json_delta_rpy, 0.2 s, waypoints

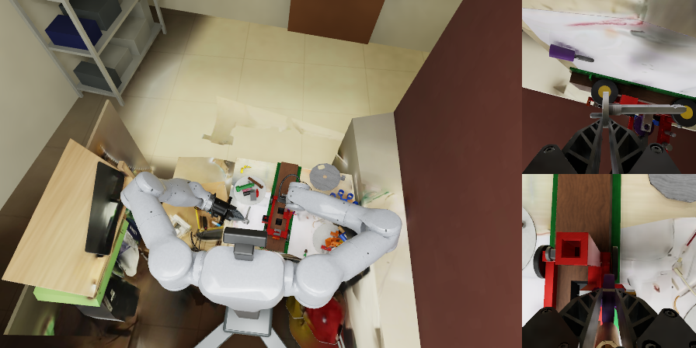R 388 -157 99, 28 -3 -96, -10 -99 0, 11. L 305 53 82, -21 -90 -39, 96 -12 -26, 5. Camera -155 -47 1355, 48 3 -88, 10 -99 2

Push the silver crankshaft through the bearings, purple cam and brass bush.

{"right": {"position": {"x": 0.2, "y": -0.1, "z": 0.1}, "grip": 0.00}, "left": {"position": {"x": 3.2, "y": -9.0, "z": 2.6}, "rotation": {"roll": -1.6, "pitch": 1.7, "yaw": 2.1}, "grip": 0.00}}
